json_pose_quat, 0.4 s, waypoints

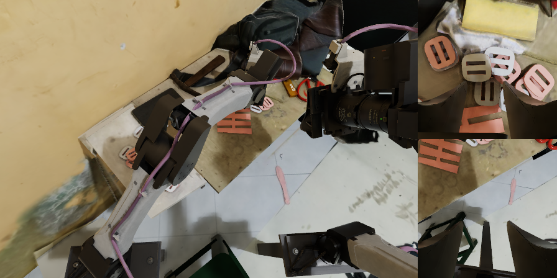R 268 -219 200, 62 10 -78, 18 -98 1, 61. L 481 -115 27, 69 -17 -70, -25 -97 -1, 51. Camera 25 56 619, 44 -5 -89, -5 -100 3
{"right": {"position": [0.268, -0.219, 0.200], "rotation": [0.024, -0.938, -0.088, -0.333], "gripper": 0.061}, "left": {"position": [0.481, -0.115, 0.027], "rotation": [0.046, 0.916, -0.118, 0.382], "gripper": 0.051}}

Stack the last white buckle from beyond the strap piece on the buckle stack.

{"right": {"rotation": [0.024, -0.938, -0.085, -0.336]}, "left": {"position": [0.475, -0.114, 0.010], "rotation": [0.041, 0.920, -0.125, 0.369]}}
